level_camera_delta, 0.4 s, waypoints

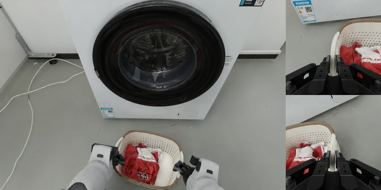R 153 763 224, -14 77 62, 91 34 -22, 11. L -138 765 277, 12 77 63, 98 0 -18, 11. Camera 934, -1 79 62, 100 2 0

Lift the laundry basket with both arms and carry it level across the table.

R499477500500500499489 L499478500500500500489
